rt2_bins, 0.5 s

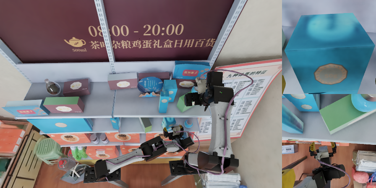R 273 -295 565, 45 0 -89, 1 -100 0, 94. L 305 -231 125, 96 14 -25, 14 -99 0, 94. Camera -124 15 1244, 56 -2 -83, -7 -100 -2

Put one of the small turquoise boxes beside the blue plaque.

0 128 128 128 128 128 128 0 140 128 127 127 129 130 0
